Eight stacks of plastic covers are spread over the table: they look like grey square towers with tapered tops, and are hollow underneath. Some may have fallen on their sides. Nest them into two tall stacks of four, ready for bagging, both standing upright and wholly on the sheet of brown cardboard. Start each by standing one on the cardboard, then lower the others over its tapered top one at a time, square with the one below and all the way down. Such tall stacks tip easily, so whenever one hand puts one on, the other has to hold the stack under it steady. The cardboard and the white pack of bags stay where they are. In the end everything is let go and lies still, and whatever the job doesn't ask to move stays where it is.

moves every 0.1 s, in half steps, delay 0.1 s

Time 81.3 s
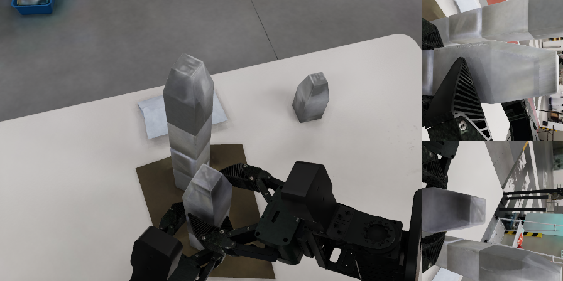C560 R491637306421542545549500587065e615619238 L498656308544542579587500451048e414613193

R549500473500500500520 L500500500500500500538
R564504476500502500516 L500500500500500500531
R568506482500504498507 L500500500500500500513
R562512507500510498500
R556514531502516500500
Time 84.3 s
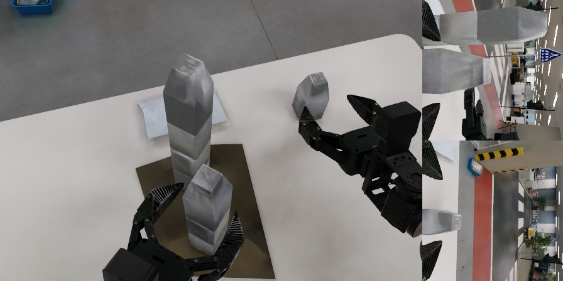C560 R550653363473527592596499529085e610625228 L499636309548517586587500451085e412612187

R510500516502506502500
R510500516502506502500
R510500516
R510498516502506500500
R508498513e486506502
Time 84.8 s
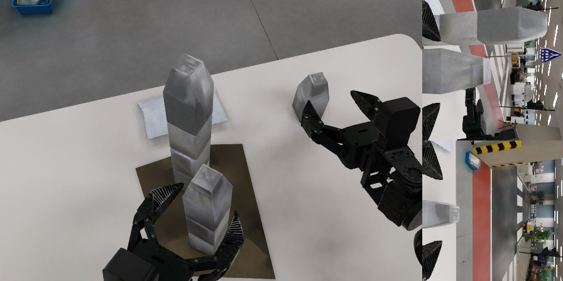C560 R552654367476526594597500525085e608626230 L499636309548517586587500451085e412612187

R503498507
R501498504
hold
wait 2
R498520516
R495542530500498500500
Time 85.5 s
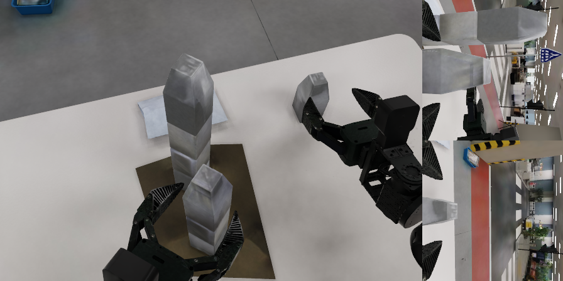C560 R553655369478526594597499523085e605627230 L499636309548517586587500451085e412612187

R493554533
R493554535500498500500
R491550531
R494542525
R493532521
